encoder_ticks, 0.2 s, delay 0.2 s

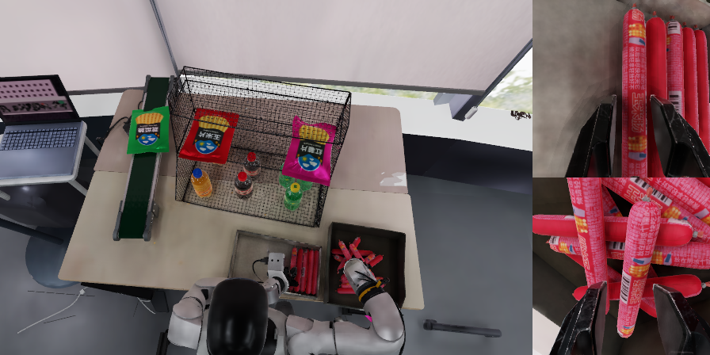R joints 54 -107 -42 -23 -102 -53 2, 210 -322 61, 35 -19 -92, -45 82 -34, 31. L joints -38 4 -77 -14 -86 -7 77, 194 -127 20, 56 -43 -71, -9 -88 47, 23. Camera -10 -43 1113, 44 1 -90, 5 -100 1
2663,826,1571,1787,882,1442,2073,31,1614,2097,1173,1894,1070,1963,2929,23

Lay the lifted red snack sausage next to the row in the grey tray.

2702,784,1623,1827,904,1542,2088,20,1606,2087,1178,1893,1067,1967,2948,21
